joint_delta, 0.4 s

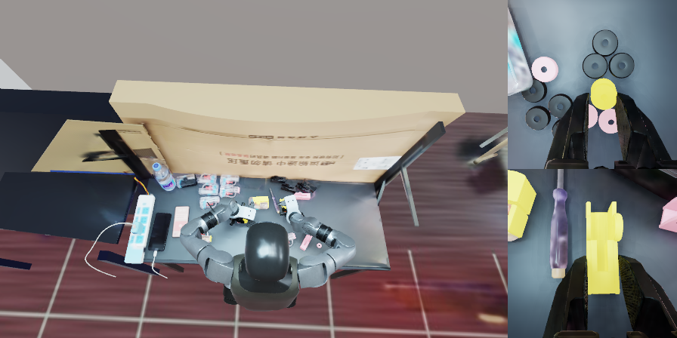R joints -43 -55 61 -13 88 23 -39, 303 -102 22, 62 21 -76, 31 -95 0, 23. L joints -51 52 -58 -5 -3 30 -64, 240 85 12, -8 -36 -93, -98 20 0, 19. Camera -86 41 1152, 46 1 -89, 5 -100 1

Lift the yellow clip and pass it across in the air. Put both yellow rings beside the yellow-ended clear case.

R492481489468525511479489 L491511509469492527481496
